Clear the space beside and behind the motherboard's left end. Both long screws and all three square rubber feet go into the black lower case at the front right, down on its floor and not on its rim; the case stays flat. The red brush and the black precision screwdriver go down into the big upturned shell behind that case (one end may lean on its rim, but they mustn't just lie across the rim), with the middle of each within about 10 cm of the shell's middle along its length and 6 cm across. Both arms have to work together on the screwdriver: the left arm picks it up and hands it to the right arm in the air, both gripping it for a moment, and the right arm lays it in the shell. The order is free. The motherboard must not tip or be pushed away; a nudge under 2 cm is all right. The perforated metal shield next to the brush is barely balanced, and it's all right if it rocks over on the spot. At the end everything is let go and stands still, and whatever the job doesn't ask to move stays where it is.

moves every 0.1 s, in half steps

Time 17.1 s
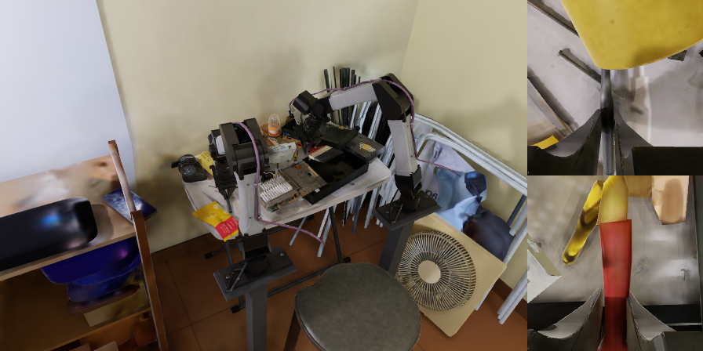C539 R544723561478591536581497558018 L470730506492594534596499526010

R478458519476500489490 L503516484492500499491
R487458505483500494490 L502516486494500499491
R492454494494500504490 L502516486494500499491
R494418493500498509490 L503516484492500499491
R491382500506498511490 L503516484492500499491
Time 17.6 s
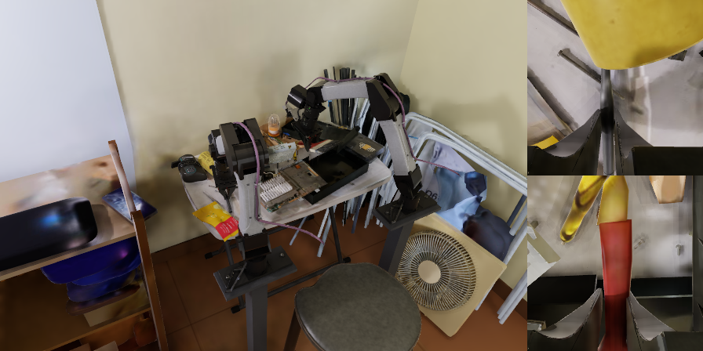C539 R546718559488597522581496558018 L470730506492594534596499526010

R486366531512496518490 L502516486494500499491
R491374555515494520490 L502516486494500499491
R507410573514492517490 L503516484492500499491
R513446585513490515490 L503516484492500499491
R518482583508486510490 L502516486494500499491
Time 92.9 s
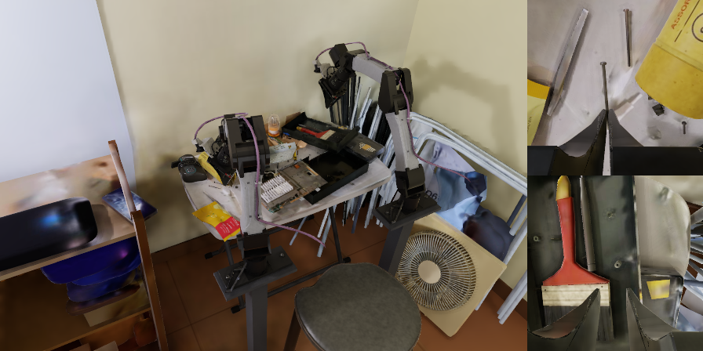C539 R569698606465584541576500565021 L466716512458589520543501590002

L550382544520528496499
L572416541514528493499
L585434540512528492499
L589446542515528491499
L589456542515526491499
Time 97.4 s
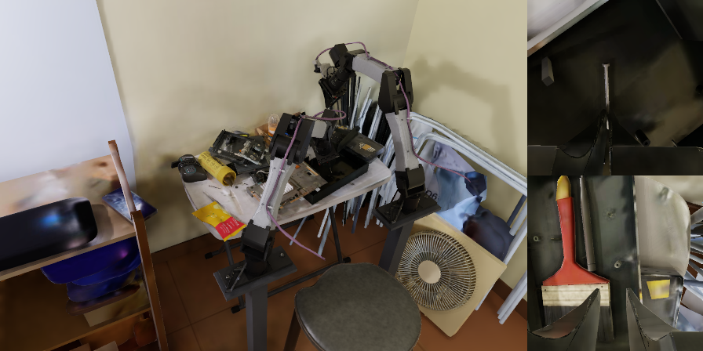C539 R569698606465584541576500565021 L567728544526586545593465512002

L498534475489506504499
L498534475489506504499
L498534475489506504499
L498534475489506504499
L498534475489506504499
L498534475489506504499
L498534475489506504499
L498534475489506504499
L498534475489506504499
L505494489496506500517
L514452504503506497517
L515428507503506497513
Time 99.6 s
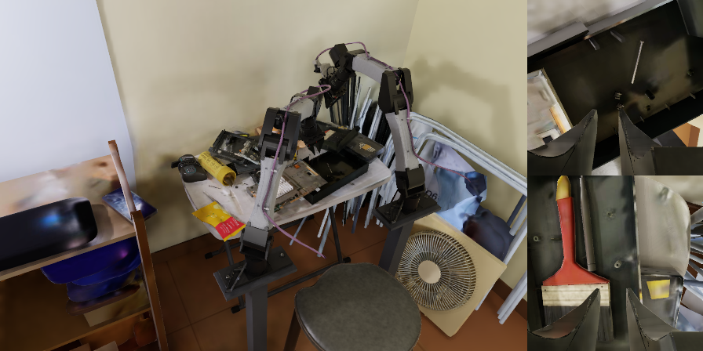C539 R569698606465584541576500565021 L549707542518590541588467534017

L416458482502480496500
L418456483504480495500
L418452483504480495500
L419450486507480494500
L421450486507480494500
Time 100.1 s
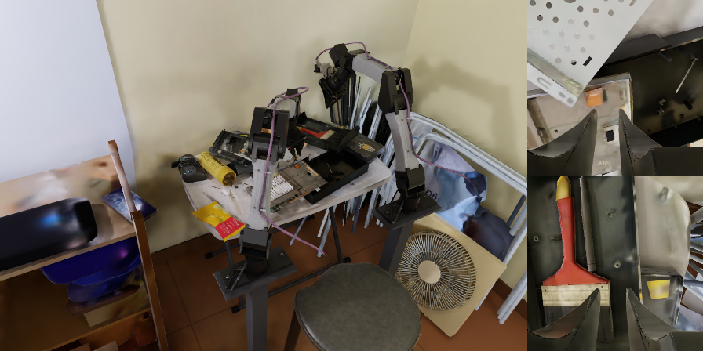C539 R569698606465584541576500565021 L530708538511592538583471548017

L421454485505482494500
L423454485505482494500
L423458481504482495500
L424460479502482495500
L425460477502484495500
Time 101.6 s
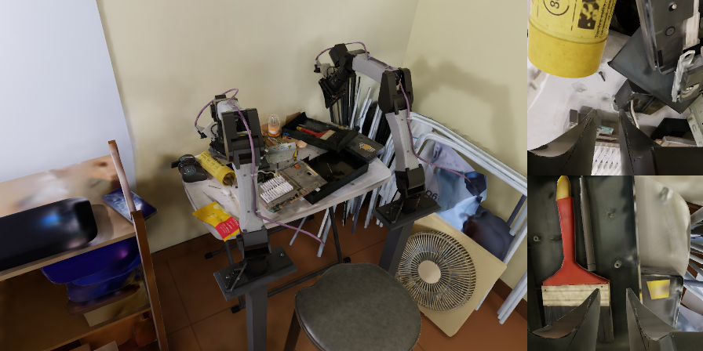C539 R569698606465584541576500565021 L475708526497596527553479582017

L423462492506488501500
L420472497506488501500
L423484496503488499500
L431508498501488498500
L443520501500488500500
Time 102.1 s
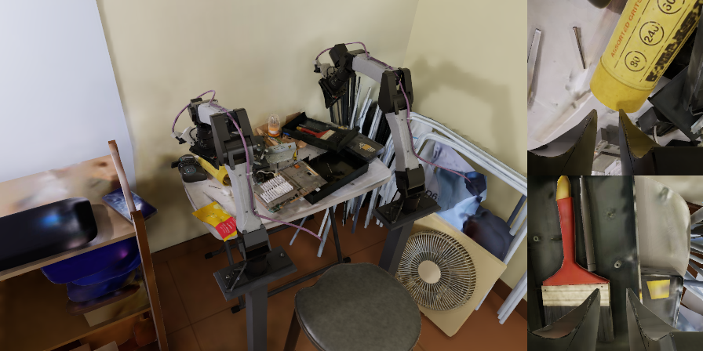C539 R569698606465584541576500565021 L459710523494597523541481589017

L464512506504494502500
L477516507504494502500
L486520502504494502500
L490522498500494500500
L489522495497492501500
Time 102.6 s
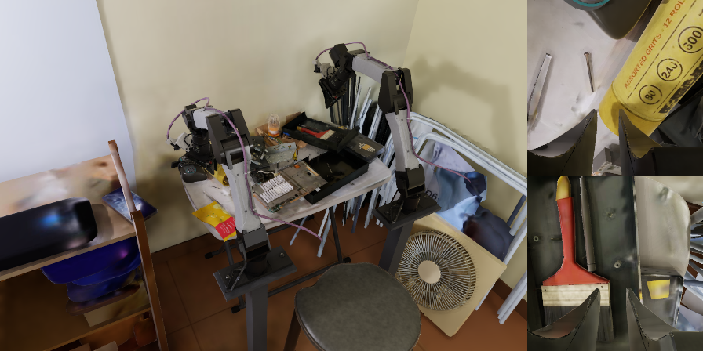C539 R569698606465584541576500565021 L455715523493597524538481591017

L484516497500492504500
L482514496500492504500
L485510495500492504500
L486508498501492503500
L487510499501494503500
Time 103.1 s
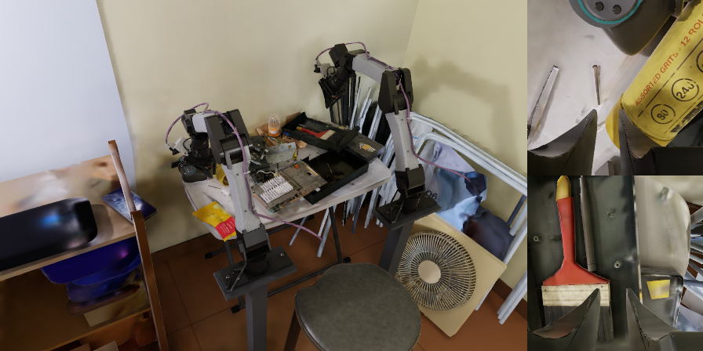C539 R569698606465584541576500565021 L453719522490597523535482592017

L487510499501494503500
L488510497498494504500
L490506498
L491500500
L492496503
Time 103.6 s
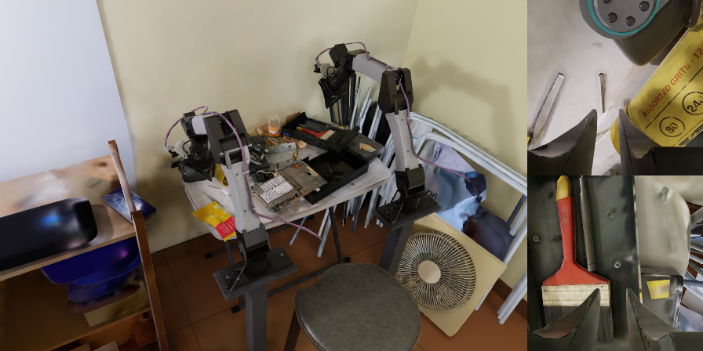C539 R569698606465584541576500565021 L452721521489597522534483593017

L494494504
L494494504
L494494504
L494494504
L494494504
L494494504
L494494504
L494494504
L494494504
L495494502
L497494503
L498494504
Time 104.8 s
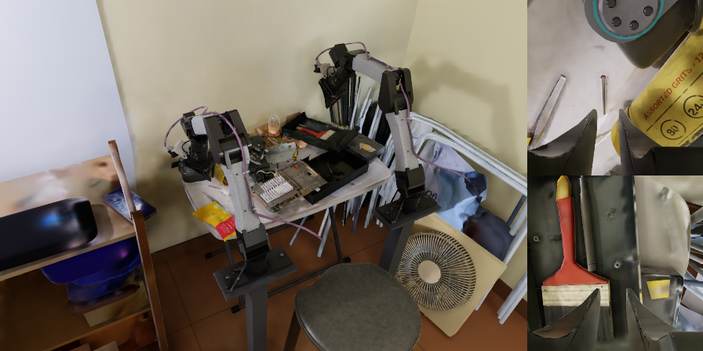C539 R569698606465584541576500565021 L451721521489597521533483593017

L498494504
L498494504
L498494504
L498494504
L498494504
L498494504
L498494504
L498494504
L498494504
L498496504
L498496504
L498496504
L498496504
L498496504
L500514500
L503530497
L508542486
L516544474492500494500
L516542474492500494500
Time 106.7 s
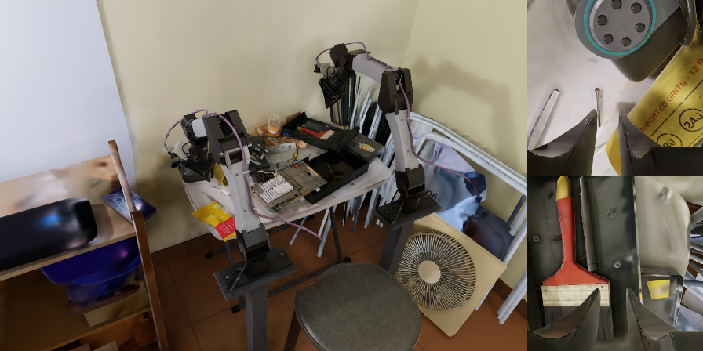C539 R569698606465584541576500565021 L450723523486596525533480592017

L513542480494500495500
L515544476492500494500
L516544474492500494500
L515542476492500494500
L515542476492500494500
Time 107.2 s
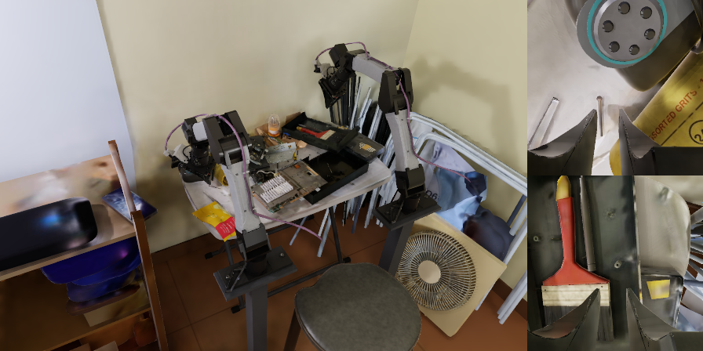C539 R569698606465584541576500565021 L451726523486595526533480592017

L514544478492500494500
L514544478490500493500
L515540476490500493500
L514534478490500493500
L514528478492500494500
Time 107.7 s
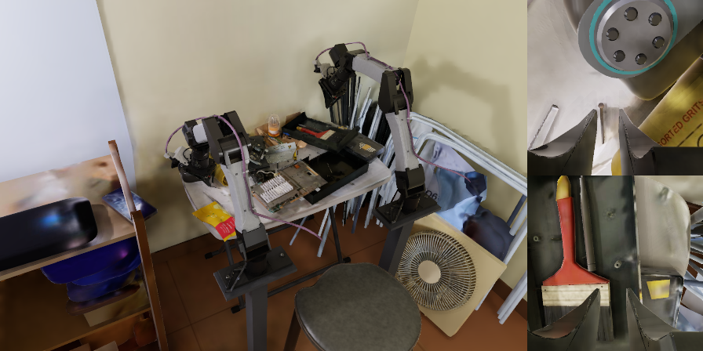C539 R569698606465584541576500565021 L451729523486596526533480592017

L514528478492500494500
L514528478492500494500
L514528478492500494500
L514526478492500494500
L512520483494500495500
L511520485494500495500
L511520485494500495500
L511520485494500495482
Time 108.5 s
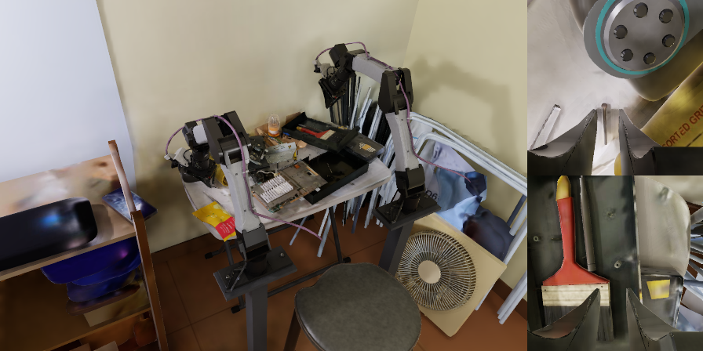C539 R569698606465584541576500565021 L451730522486596525533480592011

L511520485494500495482
L510518487495500496494
L508518486495500496500
L508516486495500496500
L508518486495500498500
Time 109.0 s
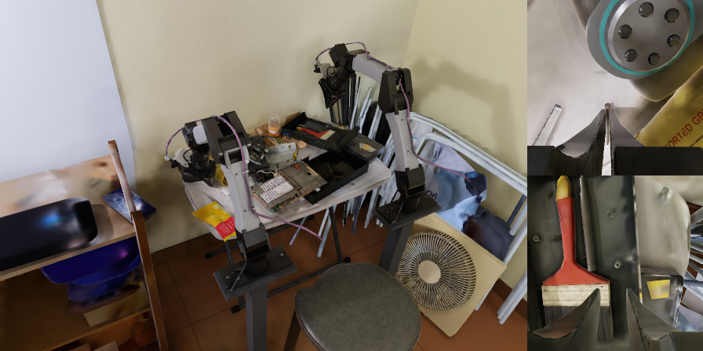C539 R569698606465584541576500565021 L451730522487596525532480592003

L508516486495502498497
L508516486495500498497
L508516486493500497497
L508516486495500498497
L508516486495502498497
L508516486495502498497
L508516486493500497497
L508516486493500497497
L497486503502500501497
L484454517508502506497
L481426509506502505497
L476400505508502506497
L482366512516510507497
L494338517521520507497
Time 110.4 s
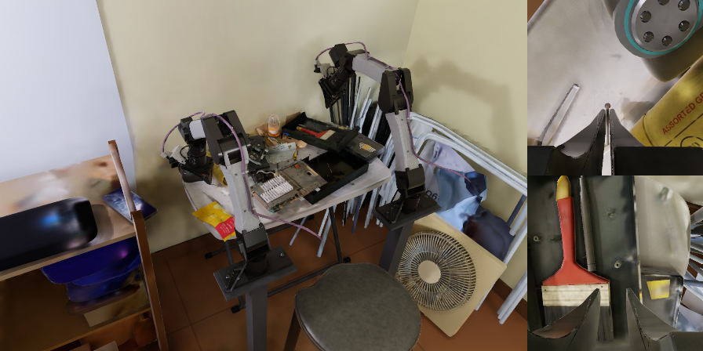C539 R569698606465584541576500565021 L450722518490597520532484594003

L497358525525520509497
L516374533526522510497
L540396524519522506497
L563410526518524504497
L580414536522526505497
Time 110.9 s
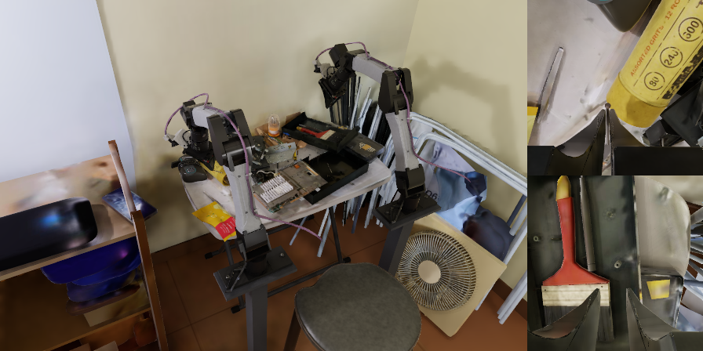C539 R569698606465584541576500565021 L455709521491596526541480589003

L589426536523524504497
L591440532519522502497
L591456526517520501497
L592466524516518498497
L593468522516518498497
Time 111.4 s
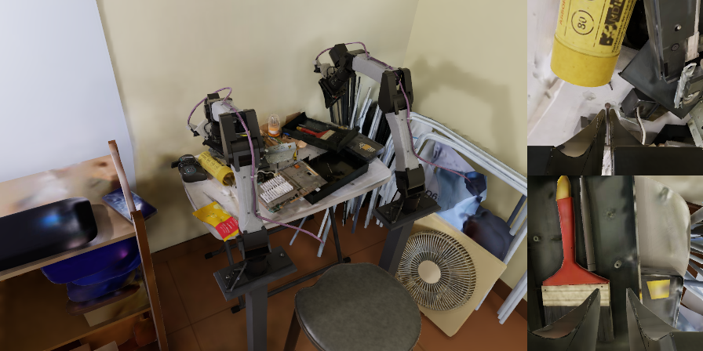C539 R569698606465584541576500565021 L473706527494594532553475581003

L593464522516516498497
L593462522516516498497
L593462522516516498497
L590464523516516498497
L591464521516516498497
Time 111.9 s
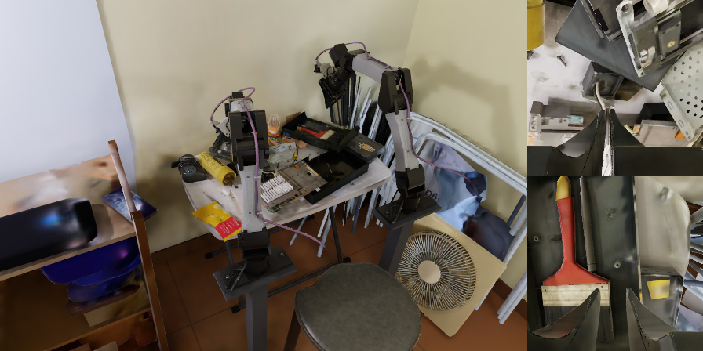C539 R569698606465584541576500565021 L491706531500593536562472573003

L589466520516516498497
L589468520514516498497
L588472520514516498497
L587474521514516498497
L586478523512514499497
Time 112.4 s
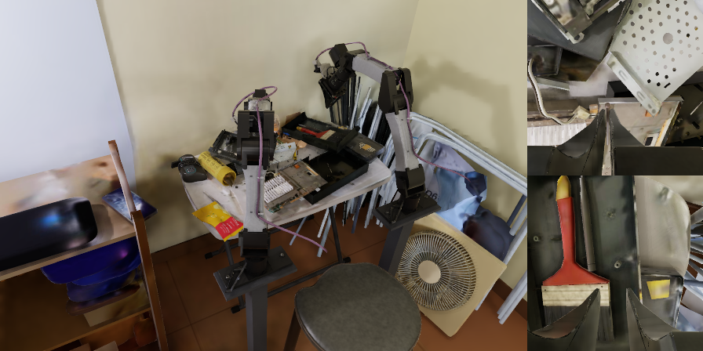C539 R569698606465584541576500565021 L509705534506591541570467564003

L587482526512514499497
L586482532512514499497
L587474537513516499497
L588470537516516498497
L590470538516516498497
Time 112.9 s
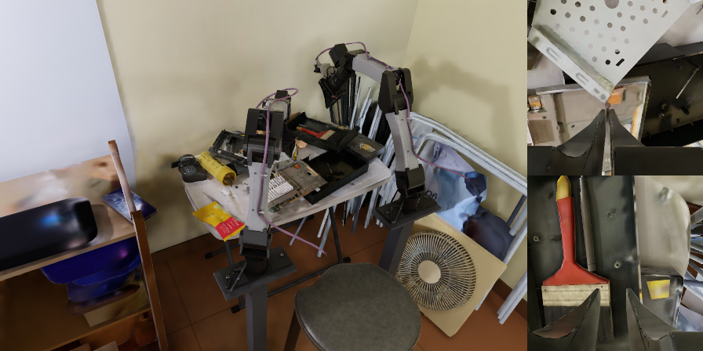C539 R569698606465584541576500565021 L527707537512590541576465555003

L589472536516514498497
L589472536514514498497
L589472536514514498497
L591470536514516498497
L592472535514516498497
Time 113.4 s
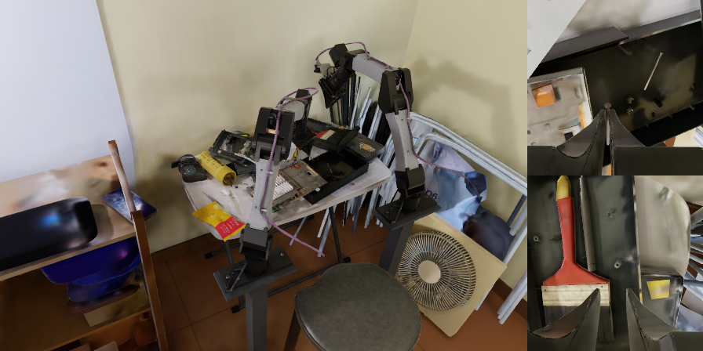C539 R569698606465584541576500565021 L544707541517589543581462545003

L593472533514516498497
L593474528514516498497
L591474528514516498497
L589482527512516499497
L589490527512516499497
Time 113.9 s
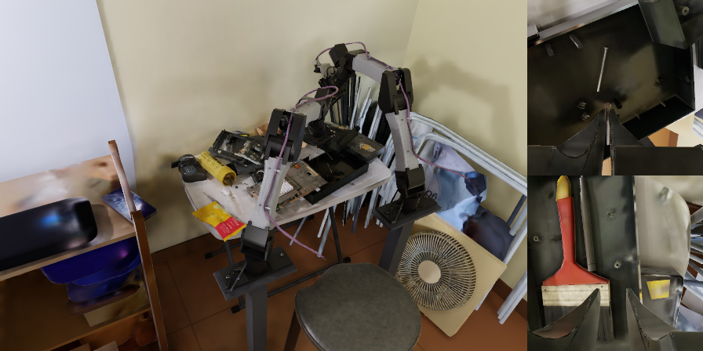C539 R569698606465584541576500565021 L562708546523586545585459534003

L578510522512518499497
L571526517512518499497
L554540516512520499497
L541546512512520499497
L525530503507518499497
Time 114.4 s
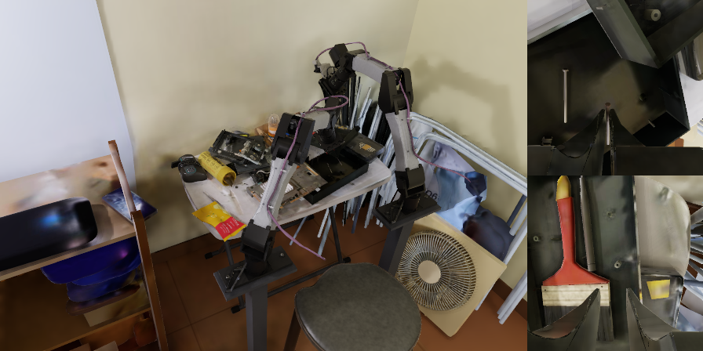C539 R569698606465584541576500565021 L572718550528583548587457525003

L515540491502516501497
L515542491502514501497
L513544490502514501497
L511532490500512500497
L511524490500512500497
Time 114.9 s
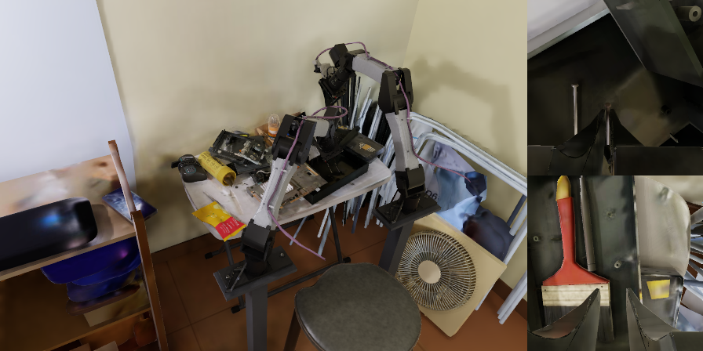C539 R569698606465584541576500565021 L572726550529583547588457522003

L512516492503510499497
L510520492502508501497
L506520487499508502497
L502524486498508504497
L499528482498506505497
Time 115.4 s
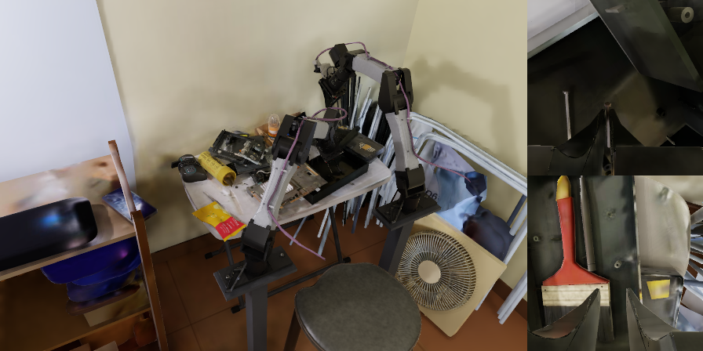C539 R569698606465584541576500565021 L574727550532581549587454520003

L496532479498506505497
L495536476497506507497
L494534475495506506497
L494534475494506508497
L494534475494506508497
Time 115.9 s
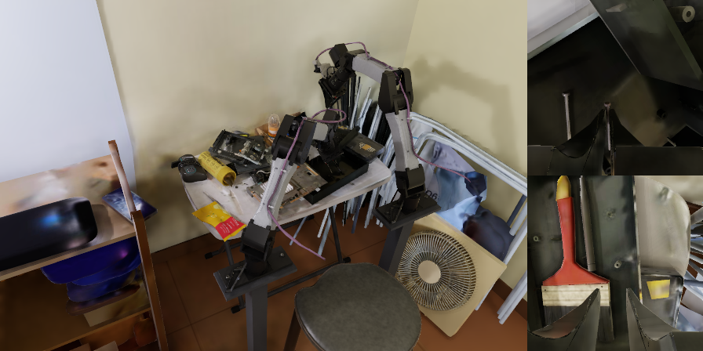C539 R569698606465584541576500565021 L574728550534580550586452518003

L494534475491506509497
L494534475491506509497
L493532477491506509497
L493532477491506509497
L493532477491506509497
L493532477491506509497
L494532475491506509497
L493532477491506509497
L500492489498506505515
L508450501505506502515
L512426508508506501512
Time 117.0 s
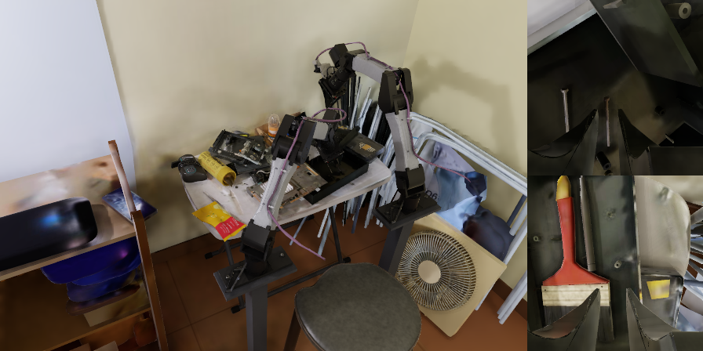C539 R569698606465584541576500565021 L574727549533581549586453519016

L512408512511506500500
L510380517513494501500
L505360518514482502500
L487358510514472504500
L472358503516466503500
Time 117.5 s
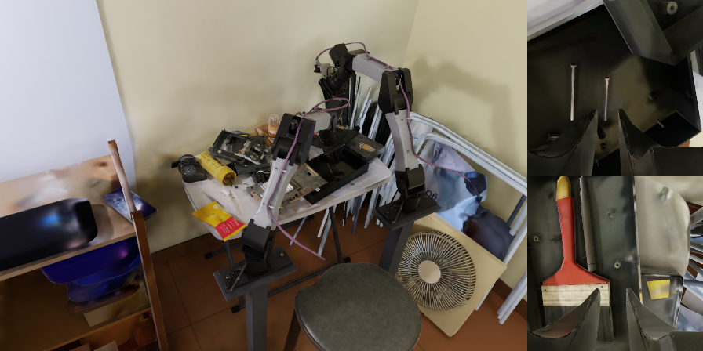C539 R569698606465584541576500565021 L571718548523586546588461529017

L452368498517464501500
L440374497519462502500
L427398487514462502500
L415430479508460506500
L407452478506458507500
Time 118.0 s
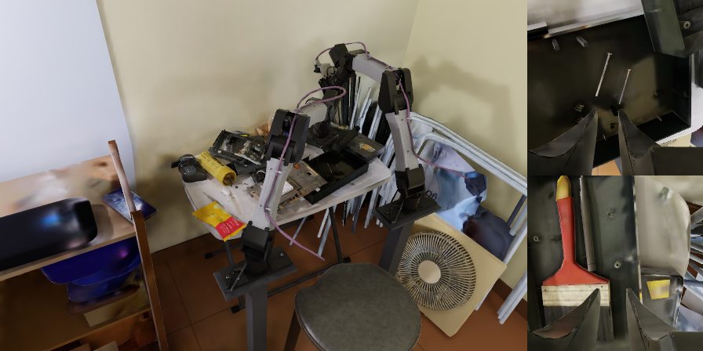C539 R569698606465584541576500565021 L559707545508585552581465547017

L404458479506458507500
L407452478507460508500
L409446479507460508500
L409446479509460509500
L409450479509460509500
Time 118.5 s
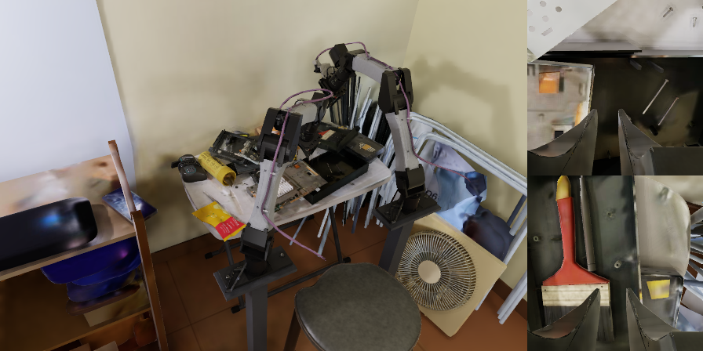C539 R569698606465584541576500565021 L541707539489587548569473567017

L408454476509462509500
L408456476507462508500
L408456476507462508500
L410456477509460509500
L410458475508460510500
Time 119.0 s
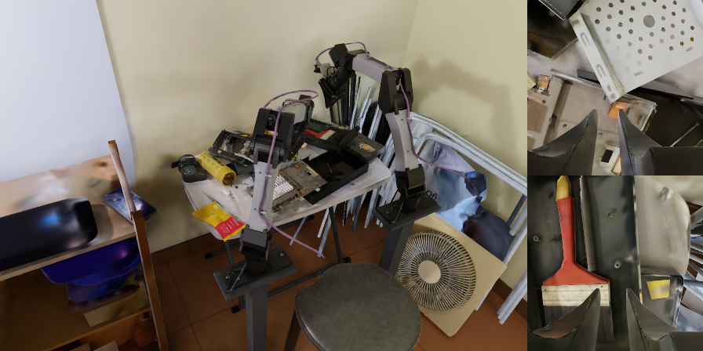C539 R569698606465584541576500565021 L523707534472587540553479582017

L409458474508462510500
L409458474508462510500
L409460474508462510500
L409460474508462512500
L409462474508462512500
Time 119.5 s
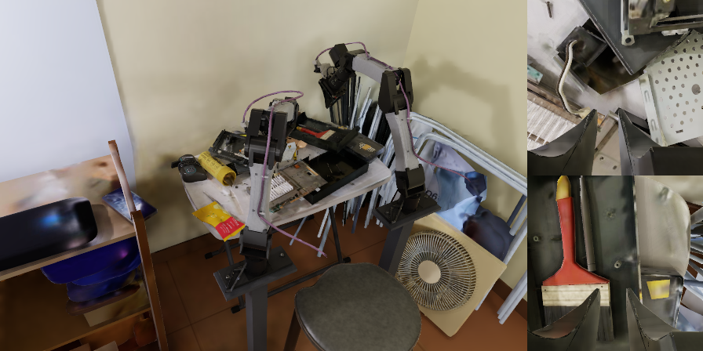C539 R569698606465584541576500565021 L505707528457586529533484593017

L409462474508462512500
L409462472508462512500
L411466473508462512500
L412470471507464514500
L417488474507464514500
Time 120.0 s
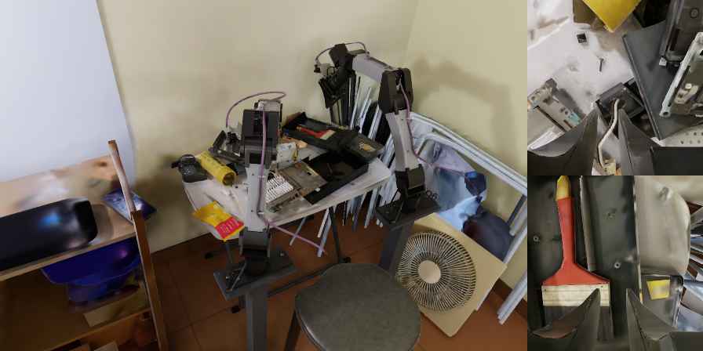C539 R569698606465584541576500565021 L488708523446583515509489599017

L424500475507466514500
L448496483506474511500
L466504489506478511500
L477514496506480511500
L480520495502484510500
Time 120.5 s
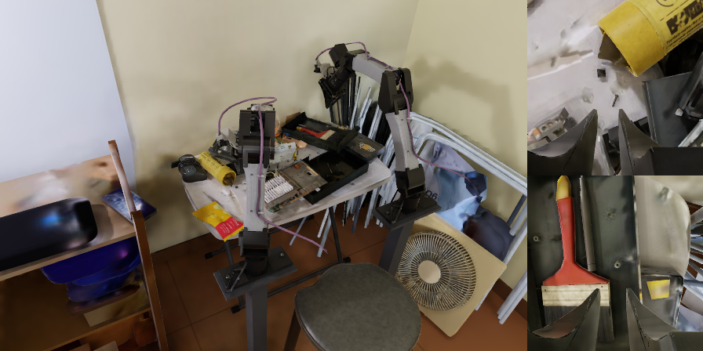C539 R569698606465584541576500565021 L480712519441580506494488599017

L477522496502486510500
L476514500504490511500
L475510502506492511500
L478506501504494511500
L482500501503496508500
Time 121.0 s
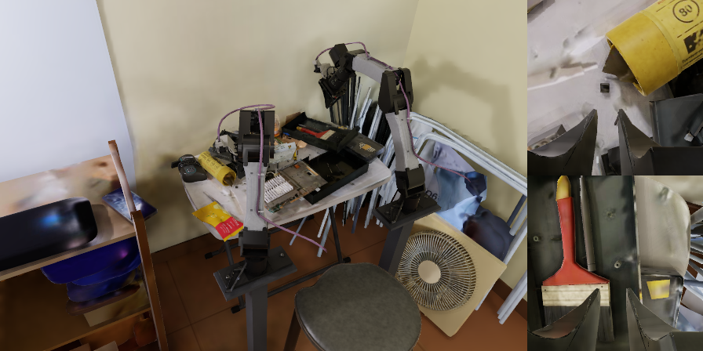C539 R569698606465584541576500565021 L477716519438579503488487599017

L484500502503496508500
L484502502503496508500
L482506501503496508500
L482506501503498508500
L485500500501498507500
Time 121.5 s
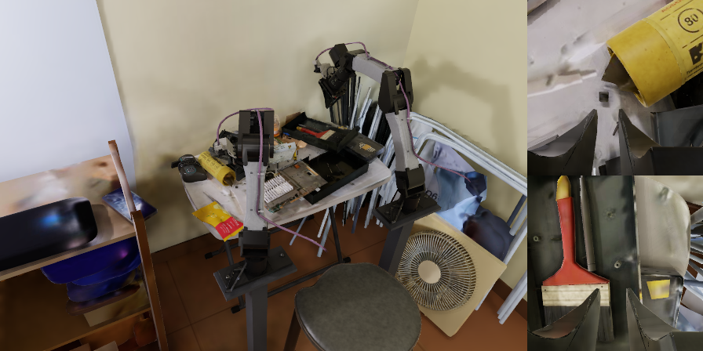C539 R569698606465584541576500565021 L476719519437578503486486598017

L489496500501498507500
L490492502501500507500
L490492502501500507500
L493492501
L493492501
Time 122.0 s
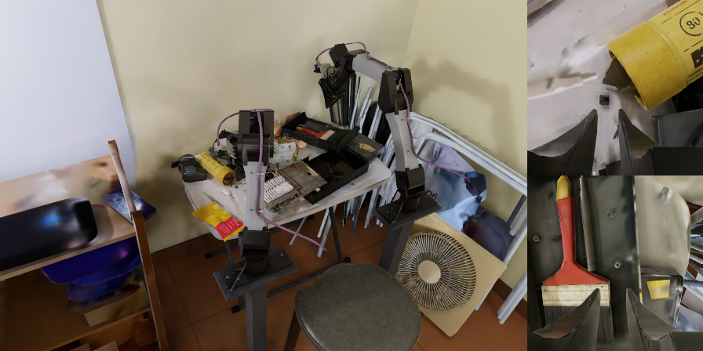C539 R569698606465584541576500565021 L475719518436577502486486598017

L493490501
L493490501
L493492501
L493492501
L493492501
L495490502
L495490502
L495492502
L495492502
L497492503
L497492503
L497492503
L497492503
L497492503
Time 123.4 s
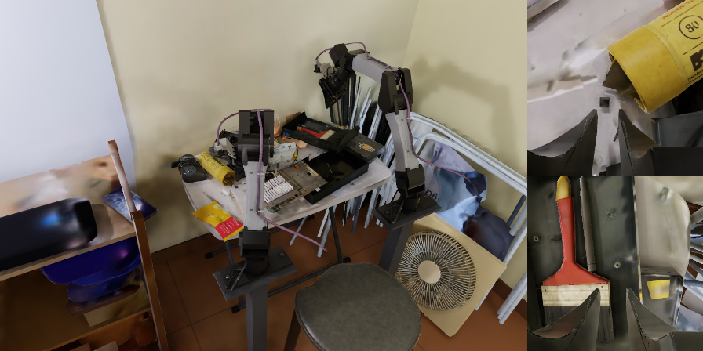C539 R569698606465584541576500565021 L475719518435576502486486598017

L497492503
L498494504
L499494502
L501494503
L501494503
L501494503
L501494503
L501494503
L501494503
L502512501
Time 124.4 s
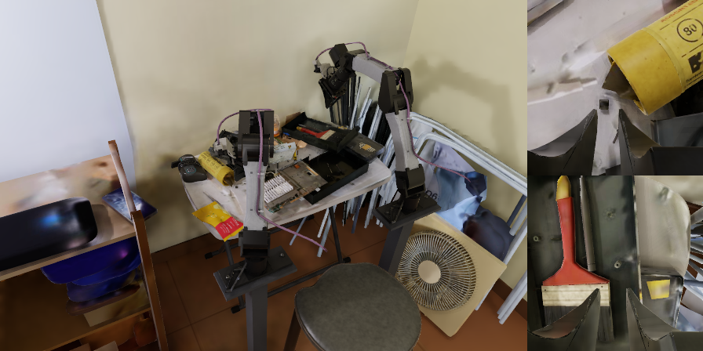C539 R569698606465584541576500565021 L474719519434575502487485598017

L503528499
L502538495500502500500
L503540488
L503538488
L502534490
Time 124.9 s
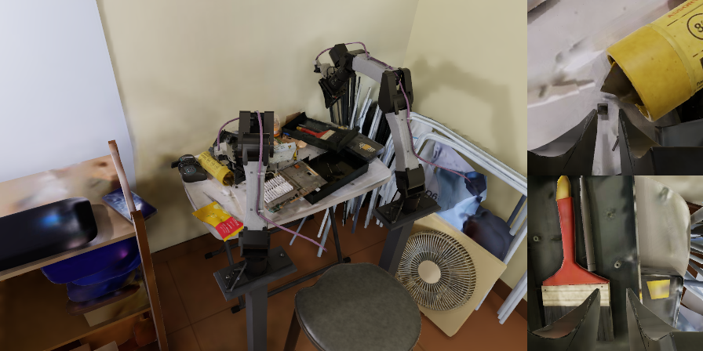C539 R569698606465584541576500565021 L474723519434575504487483598017

L502532490
L502528490
L502528490
L503528493
L503526493
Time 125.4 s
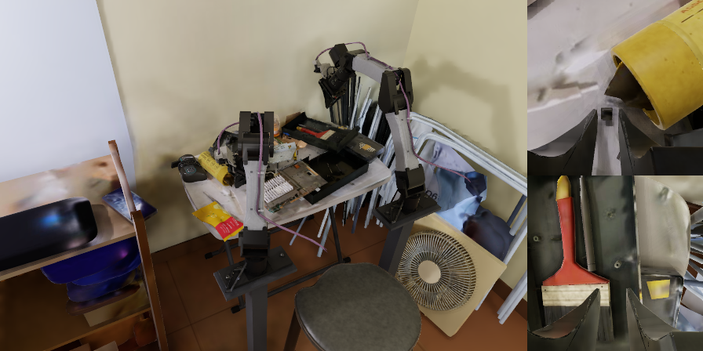C539 R569698606465584541576500565021 L474727518434575504487483598017

L503520493
L501516492
L502512495
L502512495
L503512493
L502512495
L502512495
L503512493
L502512495
L503512493
L503512493
L502512495
L503512493
L502512495
L502512495
L503512493
L503512493
L503512493
L502512495
L503512493
L502510495
L502512495
L502512495
L502510495
L502512495
L502512495
L502512495
L505516494
L505520494
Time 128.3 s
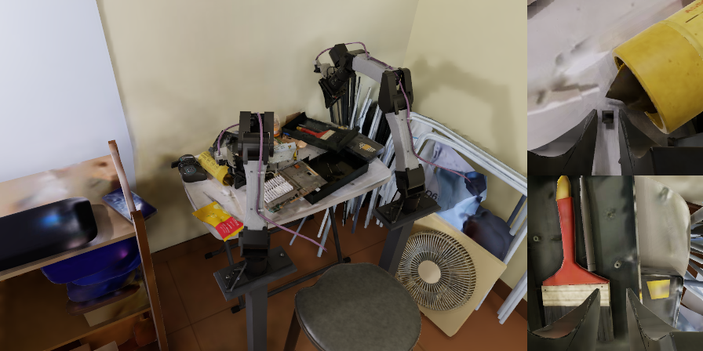C539 R569698606465584541576500565021 L474728518434575504487483598017

L505520494
L506520492495502496500
L506520492495502496483
L507520490495502496483
L509518491494502493493
